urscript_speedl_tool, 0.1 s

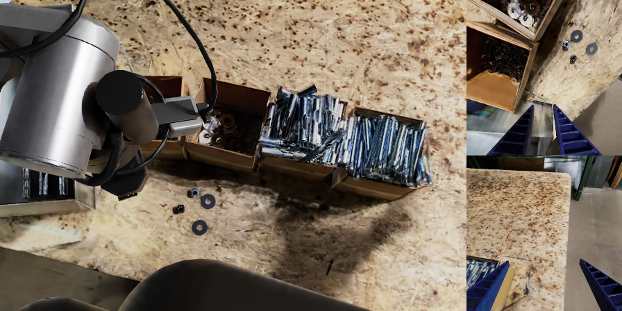R 389 539 183, 1 59 81, 100 2 -3, 103. L -147 609 148, 0 100 5, 34 4 -94, 29. Camera 737, 0 97 26, 100 0 0

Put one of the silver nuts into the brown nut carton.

speedl(in_tool([0.000, 0.000, 0.000, 0.00, 0.00, 0.00]), a=5) # right
rq_move(0) # right
speedl(in_tool([0.147, 0.123, 0.168, -0.03, 0.03, 0.98]), a=5) # left
rq_move(181) # left
